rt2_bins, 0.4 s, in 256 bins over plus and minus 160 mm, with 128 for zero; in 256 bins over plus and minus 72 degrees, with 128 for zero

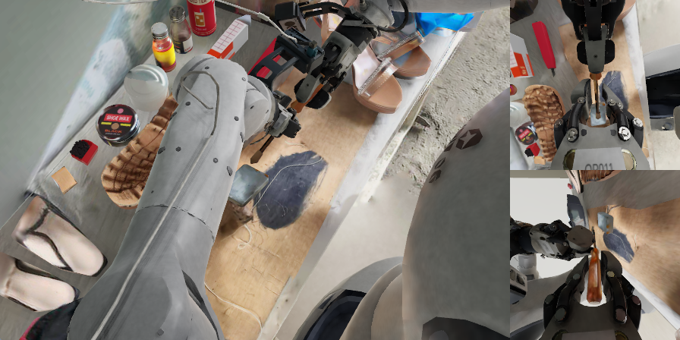R 367 -201 116, 12 90 -42, -6 -42 -91, 18. L 373 -162 106, -9 -57 -82, -99 15 0, 18. Camera 142 262 869, 26 -37 -89, -82 -57 0

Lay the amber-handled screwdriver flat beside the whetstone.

0 128 129 128 127 128 128 178 128 128 128 128 128 128 255
